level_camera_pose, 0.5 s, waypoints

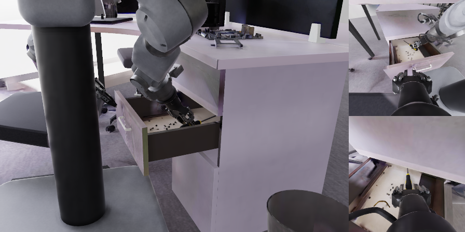R 59 442 1012, 44 79 43, 70 0 -71, 43. L -210 369 1032, 70 71 8, 12 0 -99, 20. Camera 150, 0 37 93, 100 -1 0
R515611503544579543570500429043 L447592508570571508512500401020

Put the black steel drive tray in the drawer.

R500571488534582547582499442044 L447592508570571508512500401021
